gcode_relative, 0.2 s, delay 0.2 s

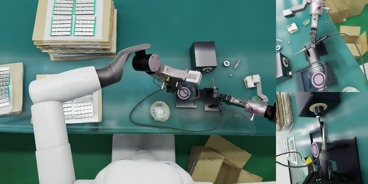R 363 -354 73, 40 75 -53, -14 -52 -84, 16. L 379 -150 185, -14 -59 -80, -95 31 -6, 5. Camera 168 7 992, 23 3 -97, 1 -100 -2

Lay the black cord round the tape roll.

T1 G91 G1 X-0.3 Y0.2 Z-0.7 A-8.1 B-0.4 C1.5 S1.4
T2 G91 G1 X-18.5 Y-19.0 Z-28.0 A-2.4 B-1.2 C-4.1 S0.0
